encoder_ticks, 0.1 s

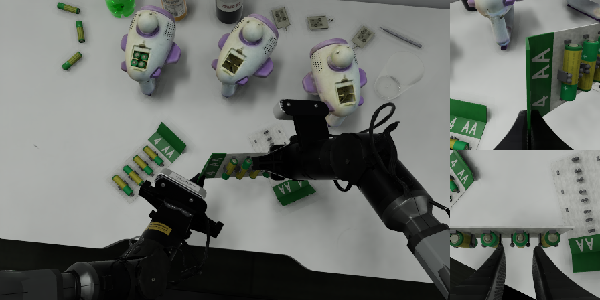R joints 28 93 -57 26 46 -3, 275 -90 152, 12 45 -89, 23 -88 -41, 20. L joints -75 96 -35 -86 -44 51, 231 32 129, 76 -25 -60, -38 -92 -10, 1. Camera 101 -30 863, 25 3 -97, 12 -99 0
2372,3101,1401,2349,2566,2017,20,1197,3138,1646,1068,1543,2627,1

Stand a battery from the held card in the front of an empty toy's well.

2375,3108,1404,2354,2554,2015,21,1197,3138,1646,1068,1543,2627,0
